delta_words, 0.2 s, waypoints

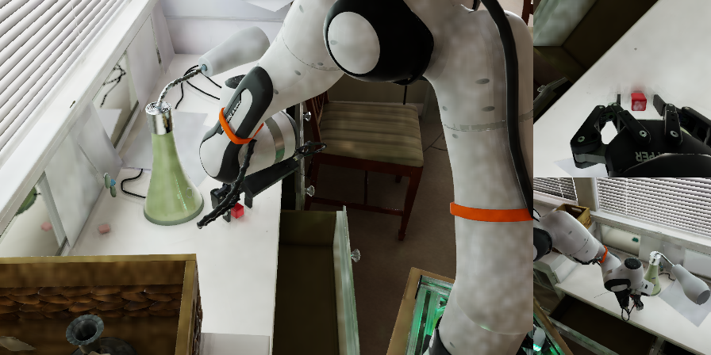R -66 772 859, -6 100 7, -71 0 -70, 64. Camera 785, 0 62 79, 100 0 0

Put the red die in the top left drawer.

R up 2 near 1 tipaway 0
